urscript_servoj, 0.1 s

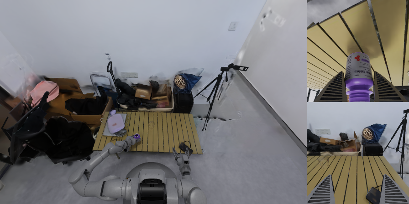R joints -127 4 8 -164 4 -16 6, 347 -259 216, 94 0 -33, 0 -100 0, 119. L joints 47 70 21 -130 95 -41 -24, 515 160 83, 61 -35 -71, 44 90 -7, 71. Camera -103 10 1340, 67 -2 -74, 0 -100 2
servoj([-2.2174, 0.0652, 0.1335, -2.8609, 0.0768, -0.2760, 0.1113]) # right
rq_move(2) # right
servoj([0.8249, 1.2291, 0.3581, -2.2611, 1.6618, -0.7175, -0.4272]) # left
rq_move(104) # left

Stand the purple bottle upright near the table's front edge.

rq_move(3) # right
servoj([0.8194, 1.1981, 0.4329, -2.2726, 1.8252, -0.7154, -0.3855]) # left
rq_move(118) # left
